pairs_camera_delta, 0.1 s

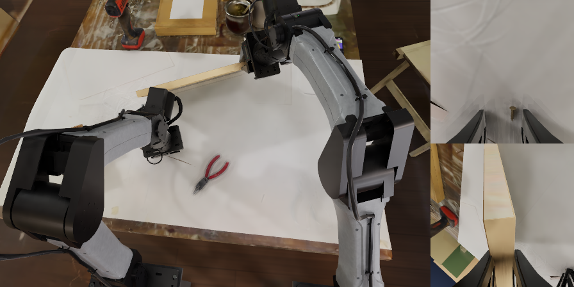R 76 -201 713, -38 0 93, 26 96 11, 17. L -137 10 805, 0 18 98, 97 -23 4, 29. Camera 721, -7 -46 -88

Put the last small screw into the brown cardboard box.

R: position x=+0 y=+0 z=+0 rotation rx=+0.1 ry=+0.0 rz=+0.0 grip=-4 | L: position x=+3 y=-7 z=+6 rotation rx=+1.5 ry=-0.3 rz=+0.6 grip=+1
